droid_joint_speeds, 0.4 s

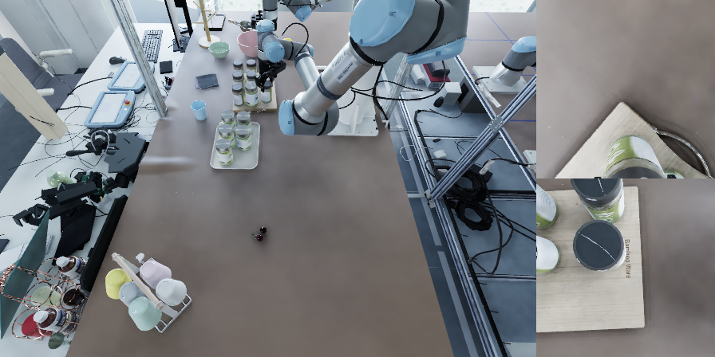R joints 46 -79 120 -95 120 52, 419 -356 171, 0 0 -100, 3 -100 0, 87. L joints -27 -154 -76 -83 -108 -207, 427 -85 123, 0 0 -100, 69 72 0, 58. Camera 363 1110 1018, 3 -57 -82, -100 -4 -1

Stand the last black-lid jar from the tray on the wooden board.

[0.00, 0.00, 0.00, 0.00, 0.00, 0.00, 0.02, 0.00, 0.00, 0.01, 0.00, 0.00, -0.03, 0.79]
